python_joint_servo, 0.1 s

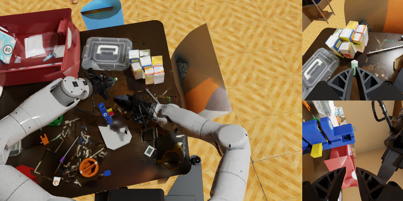R joints -23 -65 -22 -72 -11 -20 -33, 492 130 185, 32 95 0, 22 -7 97, 19. L joints -20 -36 37 -96 -73 19 -14, 555 151 237, 53 -48 -70, -81 -53 -25, 11. Camera 69 -40 1194, 38 2 -92, 1 -100 -1
right.servo_j([-0.394, -1.132, -0.384, -1.257, -0.185, -0.343, -0.570])
right.gripper.move(0.019)
left.servo_j([-0.347, -0.620, 0.638, -1.684, -1.278, 0.334, -0.237])
left.gripper.move(0.011)

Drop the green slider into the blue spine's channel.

left.servo_j([-0.552, -0.608, 0.700, -1.800, -1.059, 0.429, -0.459])
left.gripper.move(0.000)
